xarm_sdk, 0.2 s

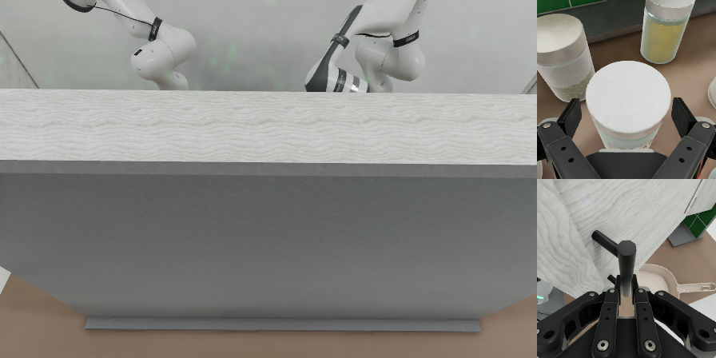R 374 -696 356, 26 71 -65, 94 -34 0, 16. L 477 95 101, 79 -33 -52, -38 -92 0, 88. Camera 1055 -30 879, -60 0 -80, -1 100 1
right.set_servo_cartesian([374.4, -695.8, 356.2, 179.6, -49.2, 70.6])
right.set_gripper_position(155)
left.set_servo_cartesian([477.0, 94.7, 100.5, 179.7, -58.8, -22.4])
left.set_gripper_position(850)

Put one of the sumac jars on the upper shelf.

right.set_servo_cartesian([378.7, -693.2, 358.1, 179.8, -49.9, 70.5])
right.set_gripper_position(5)
left.set_servo_cartesian([489.8, 87.3, 88.2, 179.9, -58.5, -22.5])
